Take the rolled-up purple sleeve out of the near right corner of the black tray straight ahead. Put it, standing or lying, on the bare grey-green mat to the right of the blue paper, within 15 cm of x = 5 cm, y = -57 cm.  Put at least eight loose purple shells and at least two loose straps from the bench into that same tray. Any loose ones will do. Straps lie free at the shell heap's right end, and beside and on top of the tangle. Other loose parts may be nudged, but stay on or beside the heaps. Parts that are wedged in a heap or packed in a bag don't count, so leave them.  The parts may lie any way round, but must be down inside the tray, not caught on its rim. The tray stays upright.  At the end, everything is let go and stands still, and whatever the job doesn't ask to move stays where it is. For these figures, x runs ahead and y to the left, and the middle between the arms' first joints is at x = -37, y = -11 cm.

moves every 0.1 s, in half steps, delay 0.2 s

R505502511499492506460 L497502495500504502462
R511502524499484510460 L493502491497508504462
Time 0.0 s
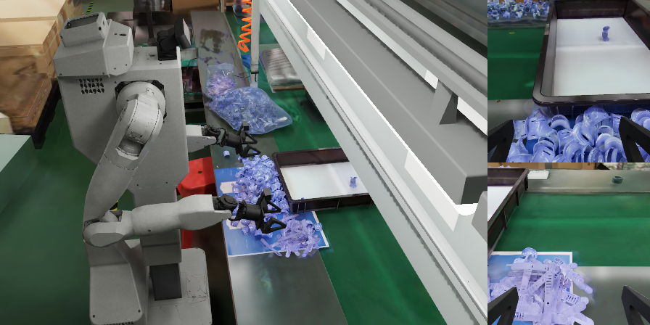C535 R536786579593534513514499401089e378779560 L517788699593536511512502401089e360778674

R519502535496474514464 L488506484499514508475
R526498544494470515484 L484508482499518510500
R528498548492466517500 L481510479498520512500
R528496546492466517500 L481510477500520512500
R528498544490466517500 L481510475500522512500
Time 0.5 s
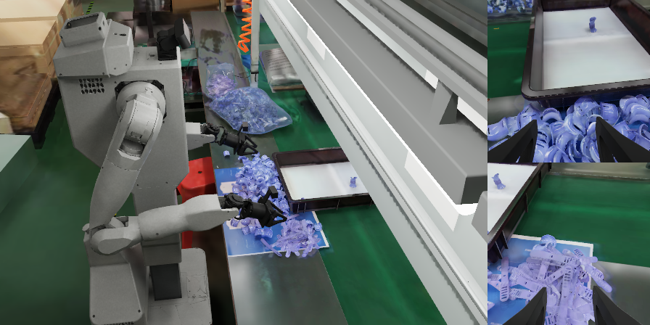C535 R538790586584546529532500405039e386780552 L515789696591542501501502400050e358777680

R528498542488468514500 L480510473500522512500
R528498542488468514500 L479510475500522512500
R529498540486468514500 L479510475500522512500
R527496536486470512500 L481510475502522512500
R528494532487474508500 L481510475502522512500
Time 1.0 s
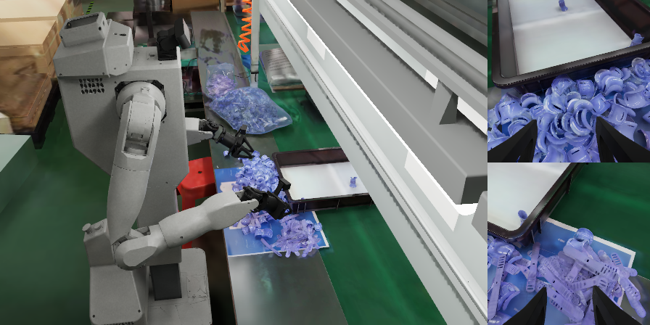C535 R542792599563562546559501419039e408781536 L510791690584552485482502402050e356774692

R525494526489478507500e593476444 L481508475502522512500
R521498525489480507500e602456421 L483508477505522511500
R520496515489482505500 L483506477505522511500
R523494505487484504500e600440419 L485506478505522511500
R523492505490488503500e590442434 L487504480505520511500
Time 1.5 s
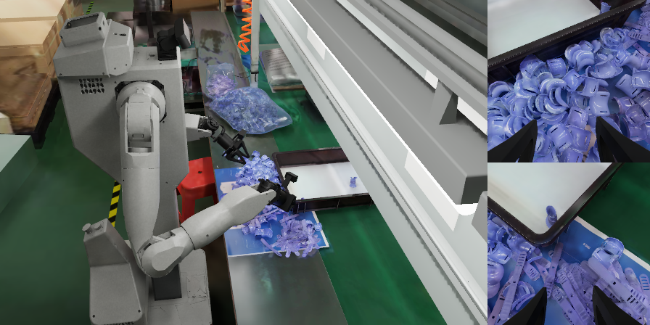C535 R545794608547570554574502433039e428777524 L504795684574562473465502406050e356771705

R521492507490488503500 L487506478505520509500
R522492505490488501500 L485506478507522509500e525480570
R521492509492488501500 L485506478507522509500e530480573
R516492514492488503500 L487506480507522509500
R514494516492486503500 L487506480507522509500
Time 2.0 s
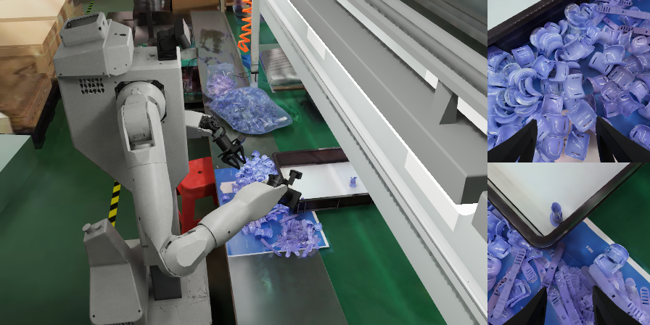C535 R548795612537577553582500443039e449765510 L498798676560571463446501416050e360767720

R521490509492486501500 L485508476507522509500
R527490506492490499500 L487508480509522509500
R518492513492488501500e560462492 L490506484509520507500
R509496519492486503500e561458494 L492504483509520505500
R518492517490486503500 L492506485509518505500
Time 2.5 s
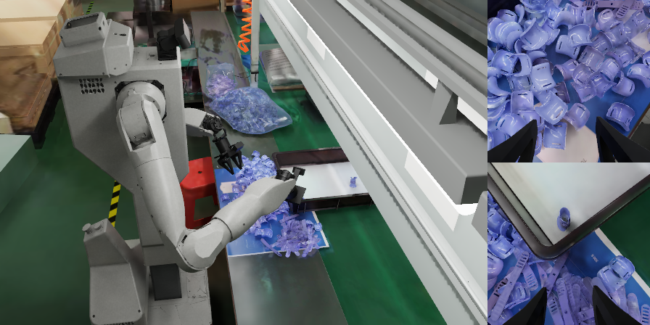C535 R550796616527581552588500453039e462758509 L493800670544578457431500428050e368763734

R528486514490486499500 L492506485507516505500
R528484516492486499500 L496506487507516505500
R524490519490486499500 L494506485507516505500e544486534
R519496525490484501500 L496506487508514503500
R516496532490482503500e568458522 L499504492508514503500
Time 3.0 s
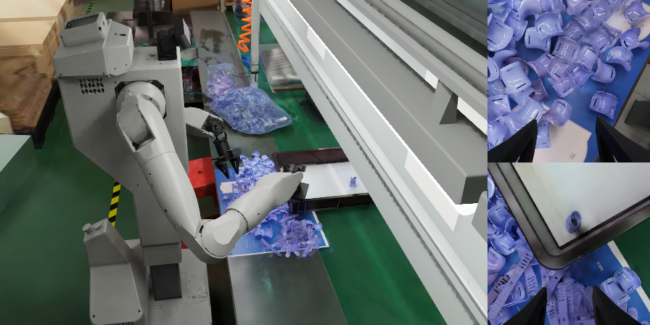C535 R552797620518586548594500465039e475749509 L488803665532584456420500440050e377760743

R522490533488480500500e571452526 L498504488506514503500
R526488530488478500500e574448531 L496504485506514503500
R531486535486476498500e573450539 L496506485508516503500
R531488539486476498500 L492510483509518505500
R528488542486476498500 L495510481512518504500
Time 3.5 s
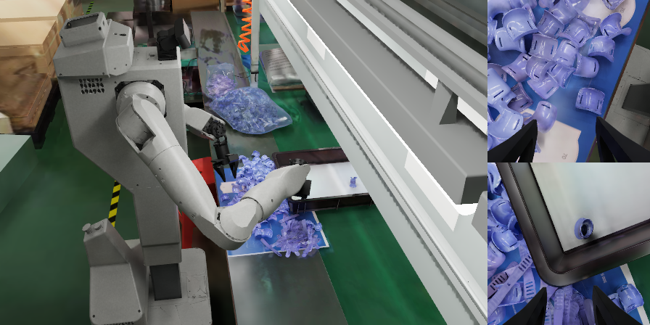C535 R554800626506591541598502481039e489742515 L485805661523588458413500451050e385759747

R528490544486476496500 L495510475512518504500e494558430
R524490542486478496500 L483512459507518505500e505544446
R521492535488480496500e552456546 L481512461503516506500
R518492531492484497500e543458538 L493508481504512503500
R516488518496492497500 L514500502506506497500
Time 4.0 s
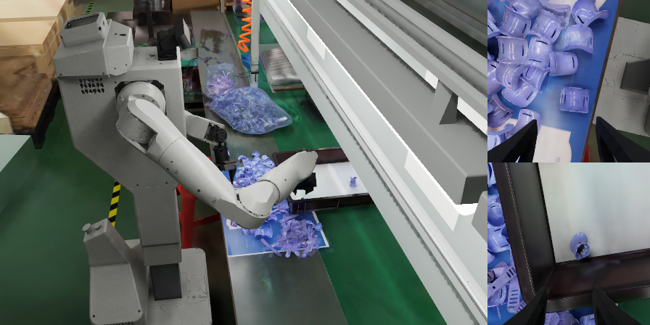C535 R558801634499596529600501501039e502733526 L480809655512593464406499467050e387765740

R514488516496492497500 L510500499504506499500e501514480
R506496515494490499500 L499502492502506502500e496518473
R508502513492490497500 L496504483500506502500
R507496521494490497500 L494504485500506502500
R507494521496490497500 L497506490502506500500e495514479
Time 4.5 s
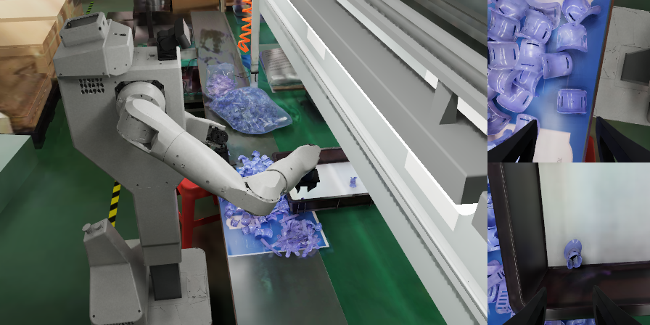C535 R560802637497597524600501509039e509727532 L481810655510594468404501472050e390767738

R508494517496492497500 L505502495e488518470
R505496509 L505498491
R501496504 L496500487
L497502494
hold
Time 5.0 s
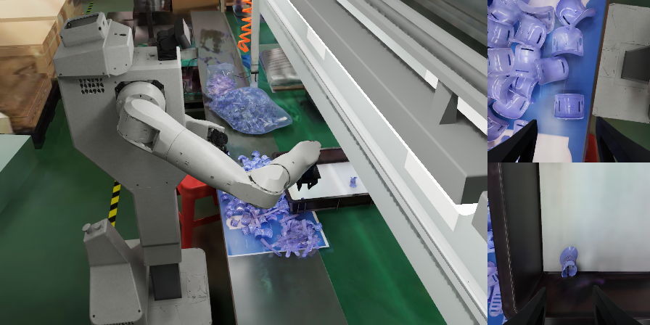C535 R561801641496598521599500515039e512725537 L480810654509595470403501474050e389769735

hold
hold
R500520502494500499500 L500520498
R497542504490500499500 L502538498
R493556507490500499500 L500552498
